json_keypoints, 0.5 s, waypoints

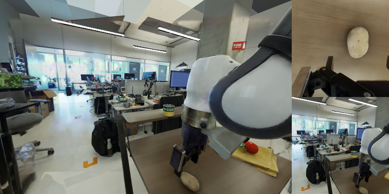R 573 228 51, 8 2 -100, -20 98 1, 89. Camera 364 476 340, 90 -40 -18, -40 -92 3
{"arm": {"points": [563.9, 225.6, 171.0, 584.4, 175.0, 51.1, 562.1, 281.6, 51.7]}}

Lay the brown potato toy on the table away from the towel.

{"arm": {"points": [554.1, 223.1, 218.8, 573.2, 171.8, 98.9, 550.9, 278.4, 99.2]}}
